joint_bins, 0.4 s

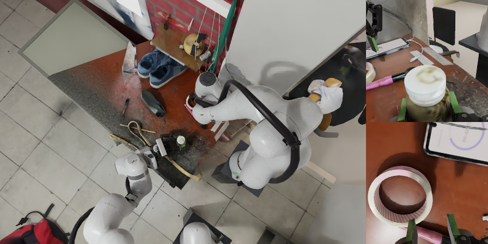R joints 7 -4 -27 -159 -5 156 61, 362 -356 71, 0 0 -100, -97 -25 0, 40. L joints 39 55 -56 -132 -38 132 142, 334 -129 79, -48 -84 -25, -87 49 0, 48. Camera 215 40 1373, 13 -19 -97, -82 -58 1

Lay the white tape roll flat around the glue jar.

127 133 125 132 134 129 118 118 129 127 127 128 128 128 127 22
